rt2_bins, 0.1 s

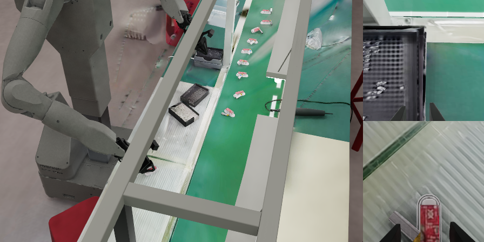R 480 -467 33, 42 39 -82, 69 -72 1, 39. L 548 332 99, 57 -1 -82, -1 -100 1, 19. Base. Head 0 58. Camera 926 -1664 1517, -18 70 -69, 97 25 0

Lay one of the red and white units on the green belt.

0 128 128 126 128 129 128 144 124 129 134 128 128 128 199 128 128 128 128 128
